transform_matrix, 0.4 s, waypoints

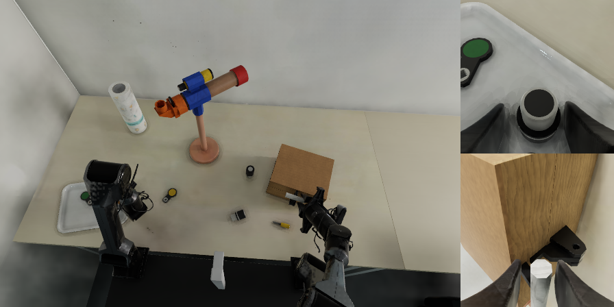R 226 -286 120, 71 21 -67, -71 23 -67, 28. L 238 442 18, 42 70 -58, 86 -52 -1, 49. Camera -97 -41 1021, 48 2 -88, 6 -100 1
right matrix: -0.009 -0.705 0.709 0.226 -0.950 0.227 0.214 -0.286 -0.312 -0.672 -0.672 0.120; gripper: 0.028
left matrix: 0.303 0.857 0.417 0.238 0.493 -0.516 0.700 0.442 0.815 -0.006 -0.579 0.018; gripper: 0.049

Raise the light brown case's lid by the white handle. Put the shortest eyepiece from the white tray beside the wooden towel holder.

right matrix: -0.009 -0.708 0.706 0.225 -0.951 0.226 0.213 -0.285 -0.310 -0.669 -0.675 0.118; gripper: 0.027
left matrix: 0.286 0.858 0.427 0.241 0.490 -0.514 0.704 0.443 0.823 0.008 -0.567 0.019
